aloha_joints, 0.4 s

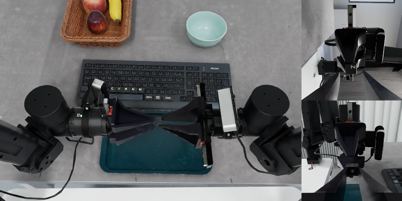R joints 33 91 12 78 -56 -1, 177 -24 154, 2 100 -2, 100 -2 -2, 15. L joints -35 94 14 79 58 -89, 173 9 158, -2 -100 -1, 1 -1 100, 27. Camera -33 5 623, 48 0 -87, -1 -100 0
[-0.606, 1.633, 0.249, 1.386, 1.004, -1.561, 0.30, 0.574, 1.594, 0.211, 1.359, -0.980, -0.026, 0.17]

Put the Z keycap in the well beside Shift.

[-0.643, 1.655, 0.272, 1.387, 0.955, -1.558, 0.32, 0.574, 1.594, 0.211, 1.359, -0.980, -0.026, 0.09]
